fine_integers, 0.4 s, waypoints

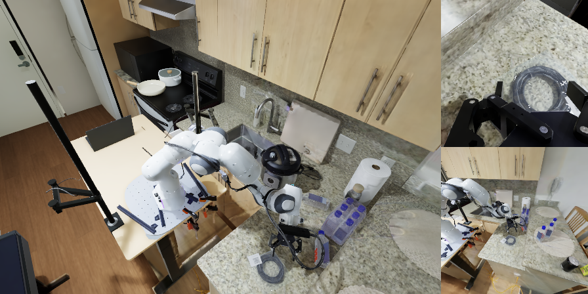R 188 -651 272, -54 -41 -73, -62 78 3, 88. Camera -324 -783 1353, 50 56 -66, 74 -67 0
18817,-65075,27186,8102,-22745,2809,8820

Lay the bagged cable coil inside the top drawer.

20577,-64508,26227,8338,-22723,3162,8818
